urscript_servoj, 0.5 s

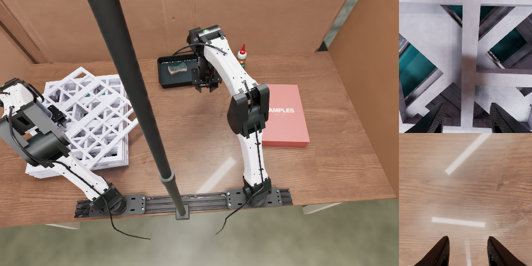R joints 22 122 127 -94 -1 21, 382 -93 196, 6 -1 -100, 3 -100 1, 35. L joints 39 109 88 -66 -1 -11, 283 485 116, 4 4 -100, 77 -64 0, 40. Camera -162 -45 873, 47 -2 -88, -5 -100 -1
servoj([0.3895, 2.1360, 2.2092, -1.6346, -0.0091, 0.3639]) # right
rq_move(159) # right
servoj([0.6832, 1.8944, 1.5278, -1.1561, -0.0259, -0.1957]) # left
rq_move(145) # left

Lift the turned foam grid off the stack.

rq_move(161) # right
servoj([0.6886, 1.8941, 1.5269, -1.1557, -0.0259, -0.2050]) # left
rq_move(159) # left
